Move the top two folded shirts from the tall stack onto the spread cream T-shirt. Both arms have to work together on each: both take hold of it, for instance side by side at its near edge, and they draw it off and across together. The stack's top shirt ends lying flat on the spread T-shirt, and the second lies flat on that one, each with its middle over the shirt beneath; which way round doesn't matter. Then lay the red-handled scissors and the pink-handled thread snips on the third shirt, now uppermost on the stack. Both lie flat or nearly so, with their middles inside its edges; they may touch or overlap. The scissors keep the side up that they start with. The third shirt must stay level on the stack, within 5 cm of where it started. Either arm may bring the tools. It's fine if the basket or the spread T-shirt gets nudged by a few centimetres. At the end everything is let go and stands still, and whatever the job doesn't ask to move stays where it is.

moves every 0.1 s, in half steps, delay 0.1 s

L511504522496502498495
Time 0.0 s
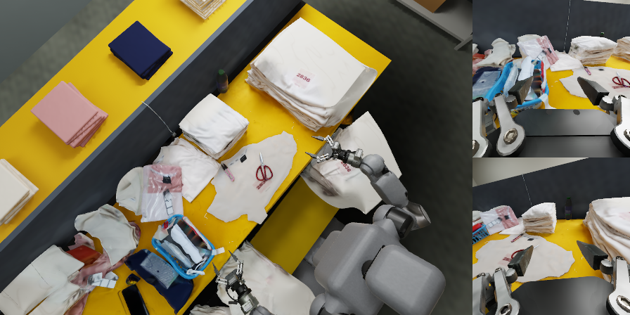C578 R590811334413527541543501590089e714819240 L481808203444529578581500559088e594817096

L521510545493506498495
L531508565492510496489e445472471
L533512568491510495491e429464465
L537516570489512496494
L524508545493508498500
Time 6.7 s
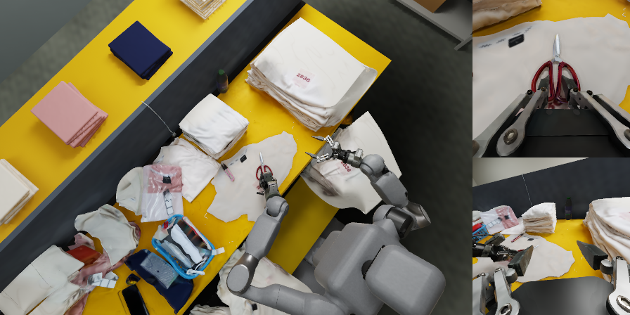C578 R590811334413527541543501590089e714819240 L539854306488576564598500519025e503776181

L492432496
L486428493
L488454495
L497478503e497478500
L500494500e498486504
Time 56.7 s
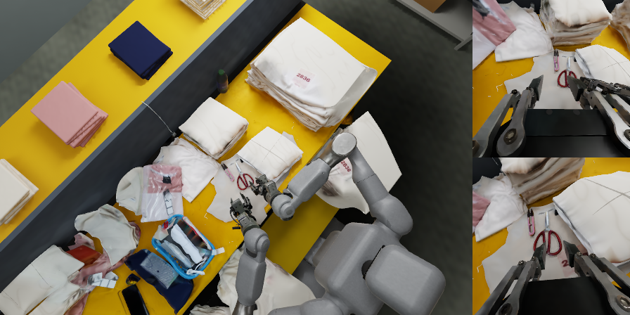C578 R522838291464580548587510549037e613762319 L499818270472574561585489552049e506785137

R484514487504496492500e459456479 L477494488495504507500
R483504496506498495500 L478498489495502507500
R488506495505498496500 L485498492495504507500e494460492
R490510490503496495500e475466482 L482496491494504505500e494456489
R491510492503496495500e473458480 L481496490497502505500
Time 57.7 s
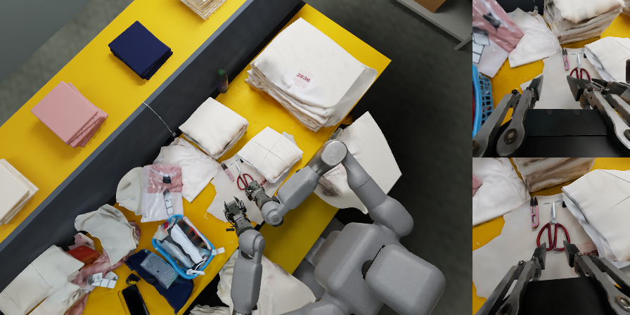C578 R517843286470582549585499553037e600751310 L492817266469576557588500547049e502767133

hold
L496498498
L496498498
hold
hold
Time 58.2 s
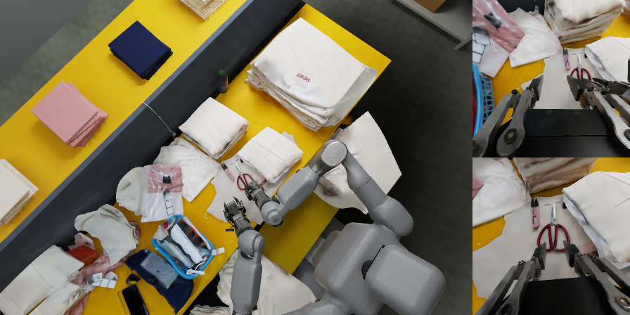C578 R517843286470581550585499553037e599750310 L491817266469576557588500548049e502766133

hold
R494518508502498499500
R489536515
R491546520
R491546520500498500500
R491538518
R496532517
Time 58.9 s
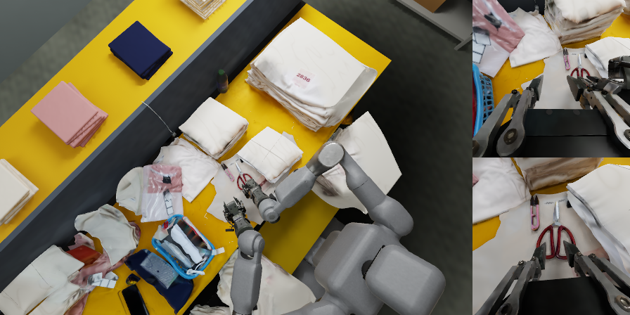C578 R513851290469581550584499555037e599754309 L491817266469576557588500548049e502766133

R496524514
R496520511
R498512507502500499494
R500506503502500499494
R502504499500500500463
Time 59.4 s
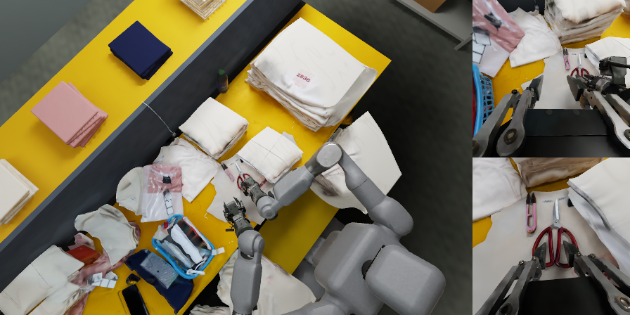C578 R512855293469581550584498555035e598756309 L491817266469576557588500548049e502766133

R503502500500500500466
R503502500499500498476
R502502499499500498476
R502474499500500500476
R502444499
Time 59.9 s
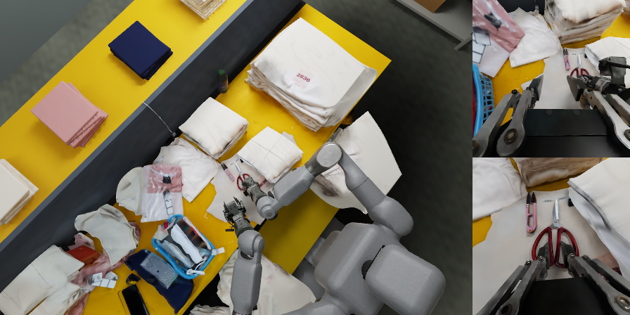C578 R513855293469581550584498555025e599755309 L491817266469576557588500548049e502766133

R494412502
R491396505
R486388514
R481384524
R479398528
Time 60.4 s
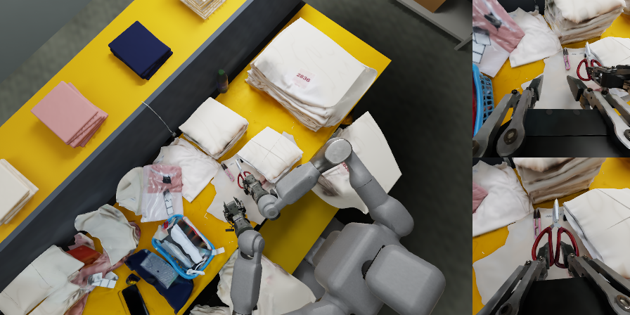C578 R512834294470581550583497555025e602746311 L491817266469576557588500548049e502766133

R479414528e515474506
R488452517e508492504
R492482506
R498496501
R498496501
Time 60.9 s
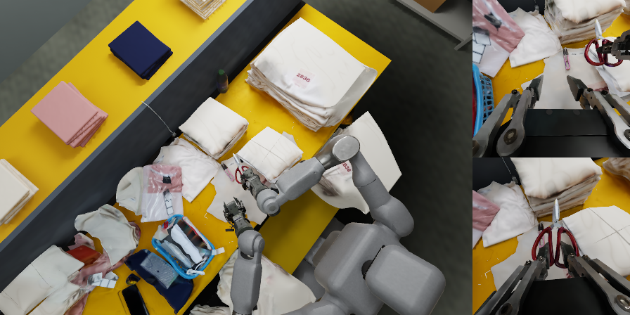C578 R510821298469581550584498555025e605741313 L491817266469576557588500548049e502766134

R498496501
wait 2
R486490524500492500490 L502510522
R473480549502484499490 L504518543
R468474568503484500490 L508528556
R465476568502484499490 L503532554498502501500e485480557
R468480568502484499490 L503532554e486472558
R478486549501490502490 L498520535
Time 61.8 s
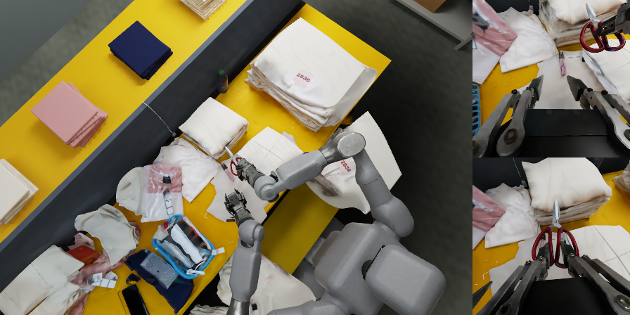C578 R502817310463581546574496567025e610740315 L492822277469576558588500547049e500766144

R480492548500490500490e515514511 L501526533
R472494554502484499490e515520511 L502538540e494490544
R468494568500484500490 L508550548e494488552
R479498546499490498490 L500534528
R478498549500490500490 L499536524
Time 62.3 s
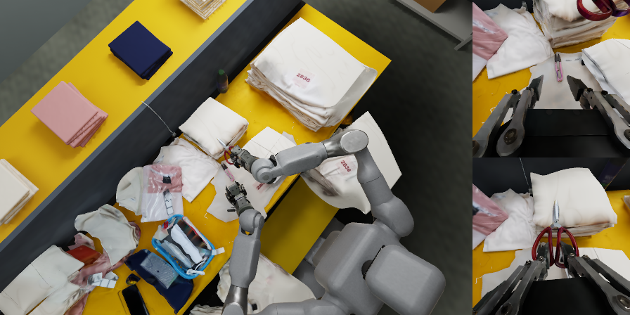C578 R496814323457581541564495576025e614742318 L493829287469576557588501547049e498763155

R471500555502484499490 L501546530
R472504570500484497490 L510560534e502506543
R480502551502490499490 L505542522e500494531
R478502549502492499490 L500528516
R470504551499484498490e481482487 L500526518
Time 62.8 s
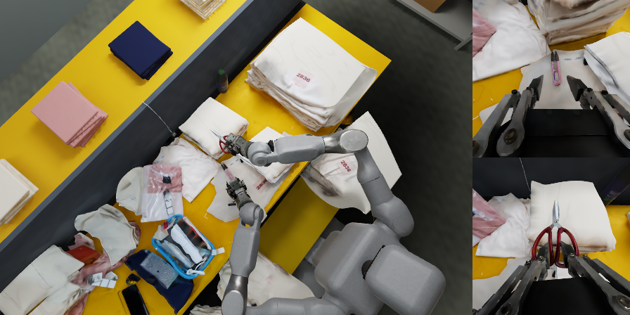C578 R489814336453580537554493584025e613741317 L493839293469576557588501547049e498765162

R468504571500484497490e473450473 L505534522
R483496561504492499490 L505528512
R483500561507492499490 L502512506
R475514552502488499490e458472465 L503502503e499482506
R482516559503492497490e452480461 L505500503e498478507
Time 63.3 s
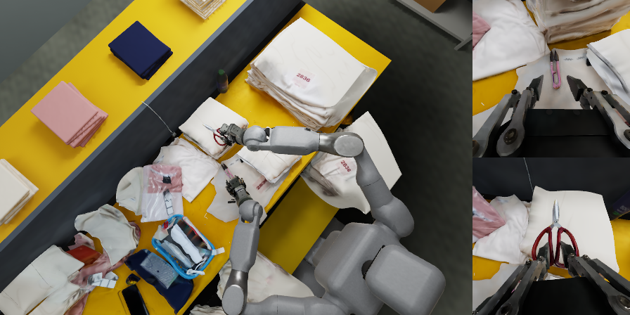C578 R481816347449581529542494591025e608735313 L493844296469576557588501547049e499766166

R483508555506494498490
R491504536504496499490 L504502502
R495514519 L504502502
R496522511
R494524508e483508488
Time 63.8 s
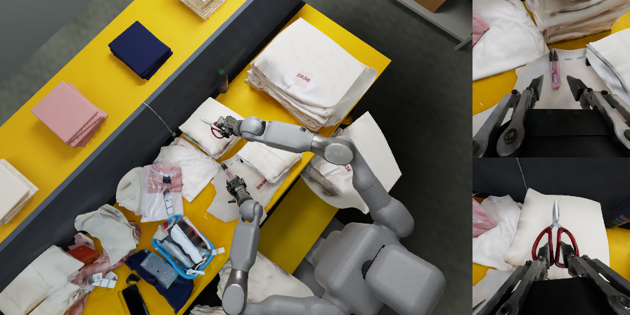C578 R478819357448581528538492592025e600734307 L493844297469576557588501547049e499764167

R495518507e483502486 Le498482501
R498514510 Le500482503
R496512508
R497514505
R497516505
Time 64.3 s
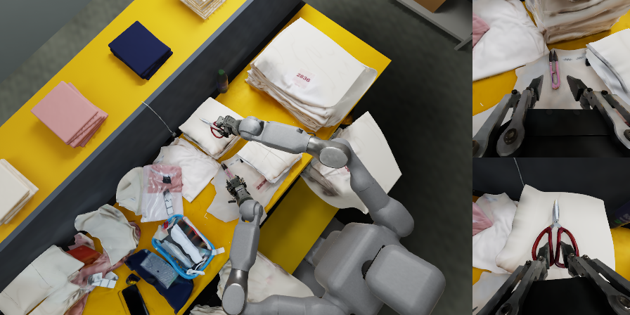C578 R477823358449581528538492592025e597736305 L493844297469576557588501547049e498762167

R497510503
R497506500
hold
hold
hold
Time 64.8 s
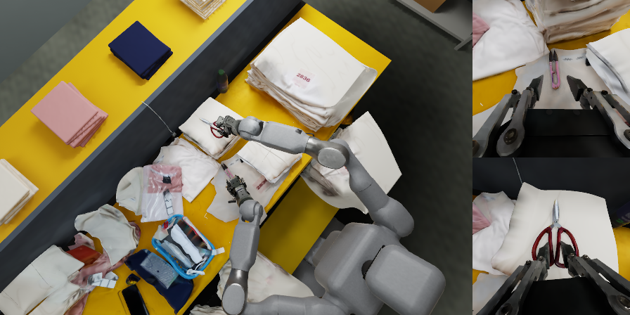C578 R477824359449581528538492592025e597738305 L493844297469576557588501547049e499763168

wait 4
L493516511
L489530522502502499500
R500502500500500500514 L481542524
L475542523
R500504500500500500513 L480534519
R500504500500500500505 L482528515
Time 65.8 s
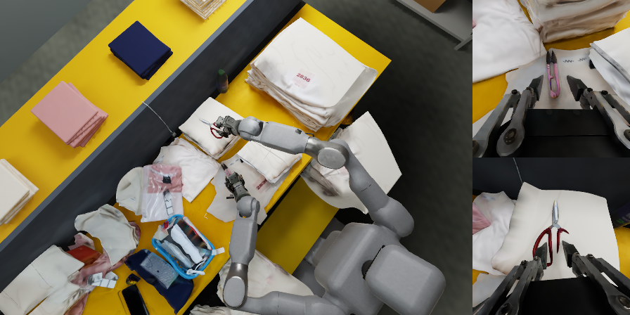C578 R477825359448581528538492592035e597737305 L491851303470576558589500545049e499766173

R511482494e509472498 L485522513
R521460491e523450502 L488518510
R533442493 L491510505501498502477
R541442490 L492506499500498500477
R553452482 L496506495500498500460
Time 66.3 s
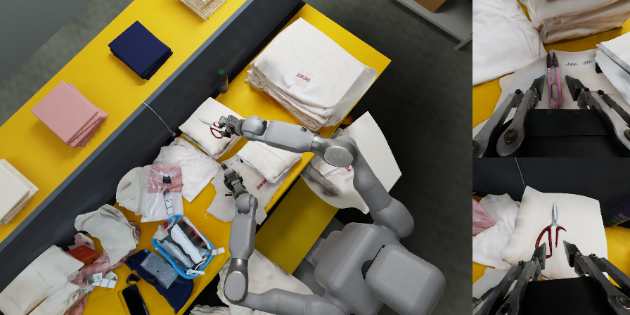C578 R481818357449581528538492592038e602729306 L489854306470575559589500546038e500768176

R559458480 L497506497498500501468
R554464481 L499506496498500501479
R550468482 L499504496497500500479
R550470482e543446493 L499504496499500498479
R532480489e520454483 L497484497
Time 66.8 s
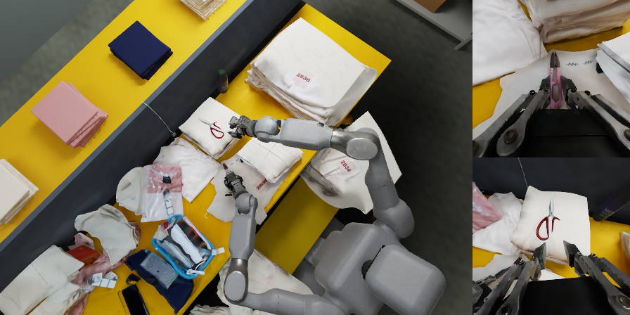C578 R494809352448581528538492592038e615718310 L489854306469575559589500546021e500767176

R514490499 L499462498
R503500500 L497434500
R502500499 L498416507
Re489482483 L498438507
Re486480477 L498440507
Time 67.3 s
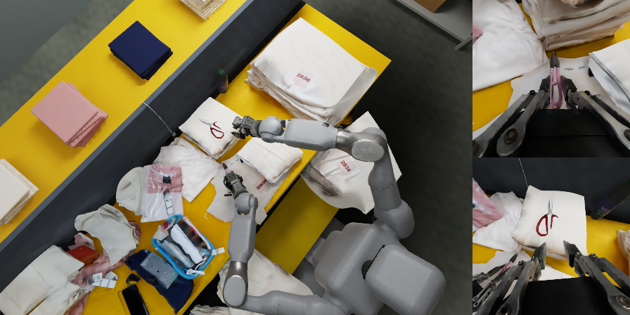C578 R497807352448581528538493592038e617712308 L489844305470576558589500546021e499763174

R504498505 L498432501
L495436507
L495444509
L497452505
Re488486482 L493444511e501460504
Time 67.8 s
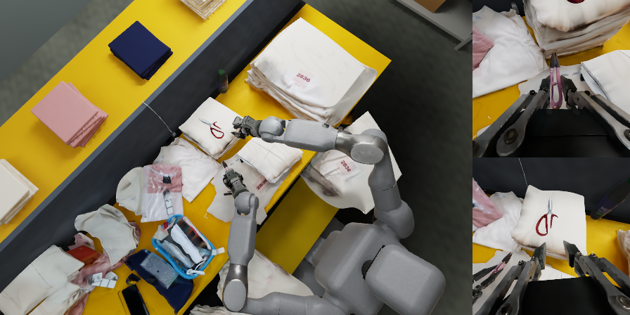C578 R497807352449581528538492592038e616710305 L489833305470576558589500546021e499757173

Re486486480 L494452508e501458504
L497470505
L498476507
L501480507
L498476507e504468507
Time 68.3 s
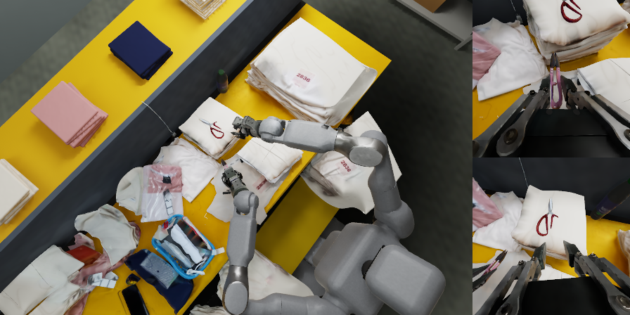C578 R497807352449581528538492592038e614709303 L488825306470576558589500546021e499751173

L498476507e505464506
L492474506
L495478507
L497482505
L499486506e504480505
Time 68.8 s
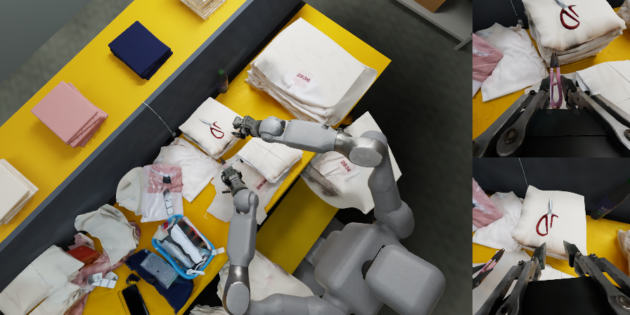C578 R497807352448581528538492592038e614708303 L488822307470576558589500546021e500746174

L498490504e504482505
L497492503
L497494503
L498492504
L500494503
L500494503
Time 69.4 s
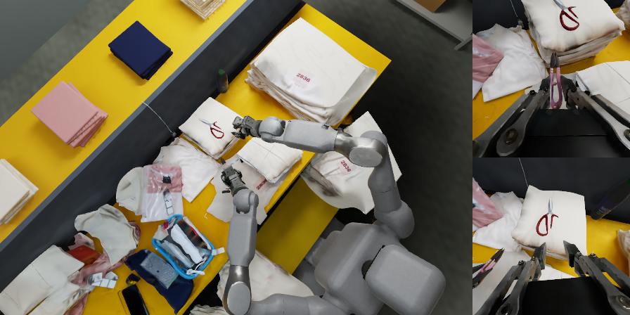C578 R497807352448581528538492592038e614708303 L488821307470576558589500546021e500744175

L501496502
hold
hold
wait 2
L490490519500498500490
L479480538503496500490
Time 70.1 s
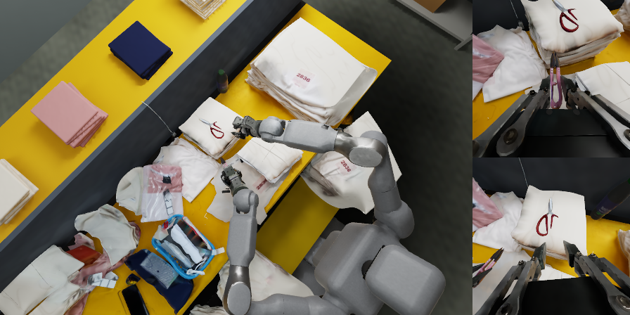C578 R497807352448581528538492592038e614708303 L487820308470575558589500546021e501743176

L469476554504496499490
L462482558503494497490
L464488551502494499490
L462494552503494500490e516494551
L459500557504494499490e520500556
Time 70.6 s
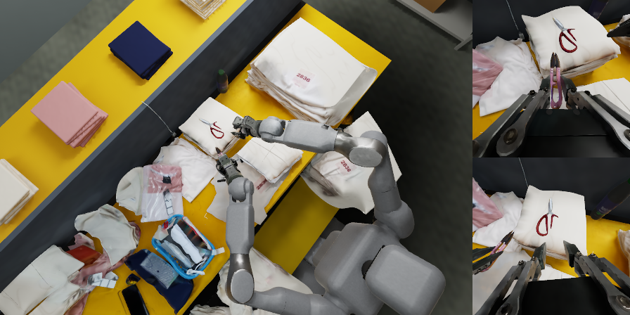C578 R497807352448581528538492592038e614708303 L481815321469574560587497549021e503744186

L458502553503494500490
L460516543502494499490
L467528535
L472532529500496500490
L475524523
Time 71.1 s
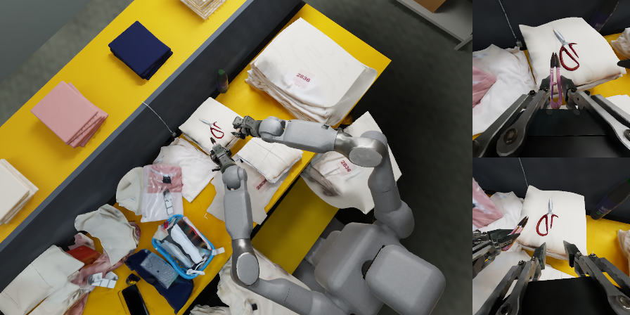C578 R497807352448581528538492592038e614708303 L474817334468573561586494551021e508746198

L483518514
L487518506
L490522503
L494522502
L495520504
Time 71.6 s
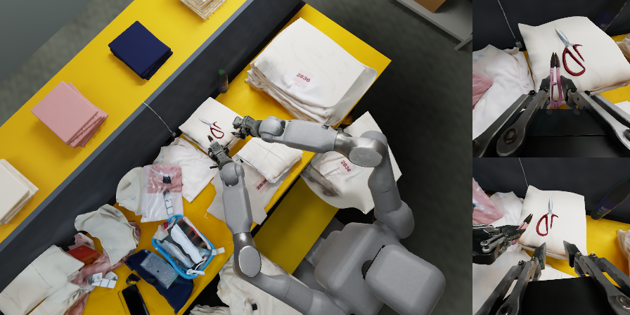C578 R497807352448581528538492592038e614708303 L472821337467572561585494552021e510749203

L493518504
L494520505
L493518504
L496512501
L496508498
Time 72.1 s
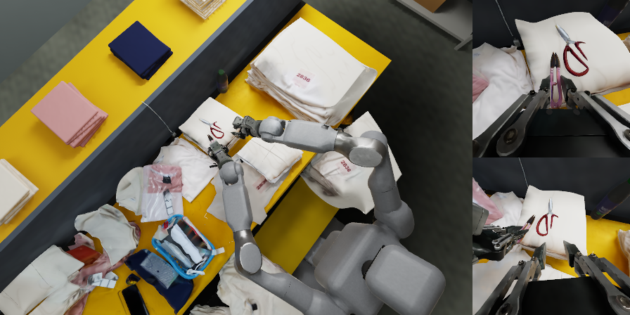C578 R497807352448581528538492592038e614708303 L471824339467572561585494552021e511751205

L497506497
L497506497
L497504497
L499504498
hold
hold
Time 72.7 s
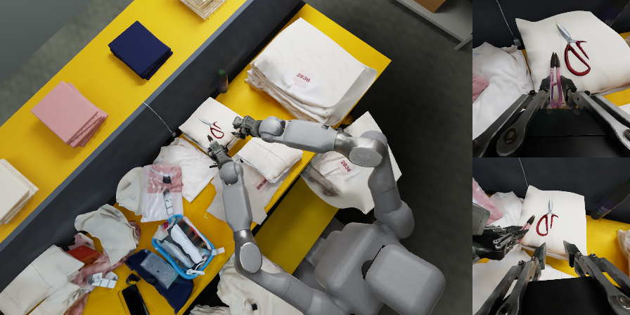C578 R497807352448581528538492592038e614708303 L471825339467572561585495552021e511751205

hold
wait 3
L500502500500500500514
L500504500
L500504500500500500515
L500504500500500500507
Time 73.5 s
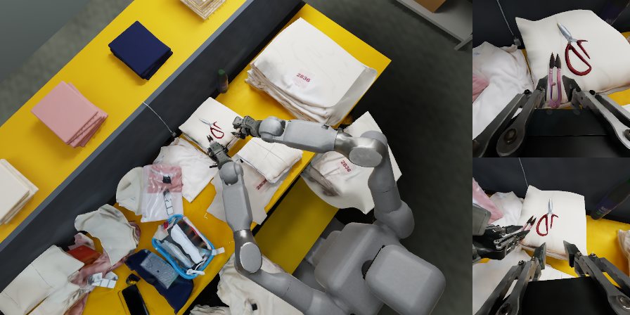C578 R497807352448581528538492592038e614708303 L470826339467573560585495553032e511751204

L507482489500500500505
L515462477
L520446468
L526446463
L539448450502502499508
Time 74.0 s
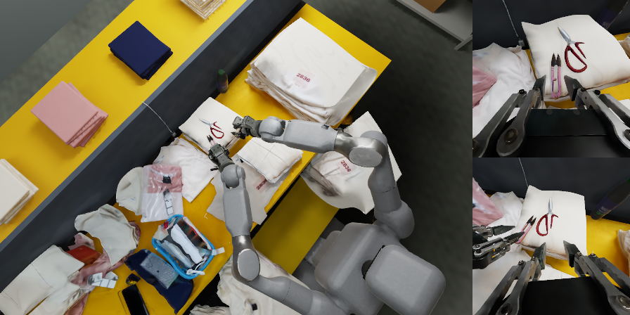C578 R497807352448581528538492592038e614708303 L472819333466573560584495553038e508747199

L545444439502502499508
L545450445502502499509
L541458458500502500505
L526478478
L512490495
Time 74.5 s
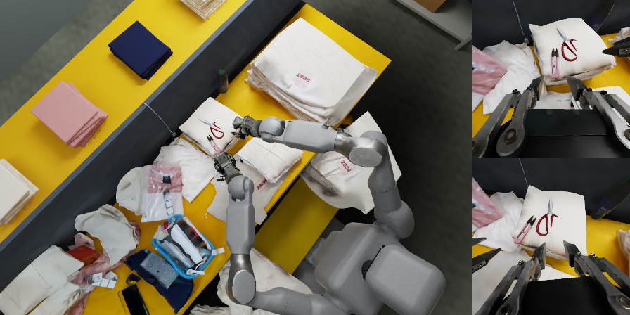C578 R497807352448581528538492592038e614708303 L480808321466573560584495553048e504740185

L503498497
hold
hold
hold
hold
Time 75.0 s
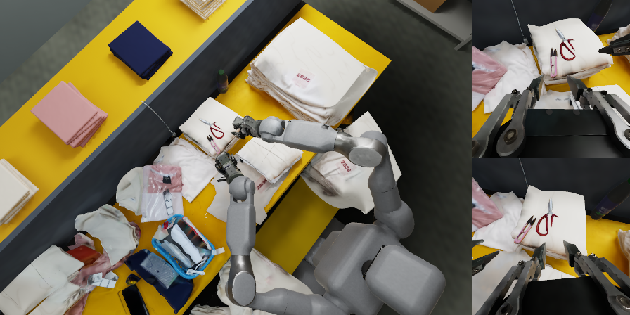C578 R497807352448581528538492592038e614708303 L481808320467573560585495553049e504739185

hold
hold
hold
hold
hold
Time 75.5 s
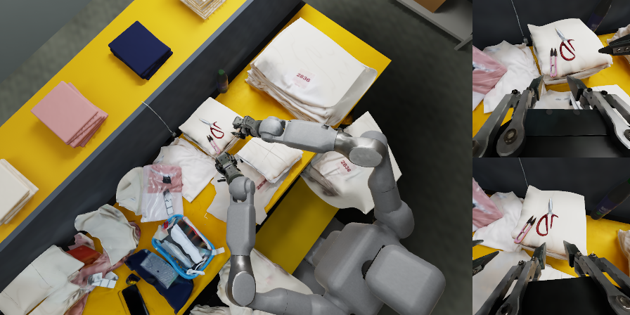C578 R497807352448581528538492592038e614708303 L481808320467573560585495553049e503739184

hold
hold
hold
hold
hold
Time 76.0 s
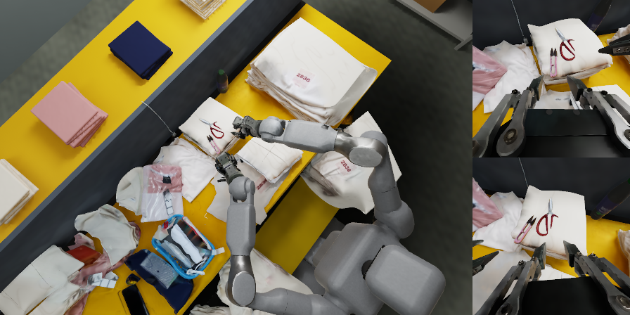C578 R497807352448581528538492592038e614708303 L481808320467573560585495553049e503739184

done
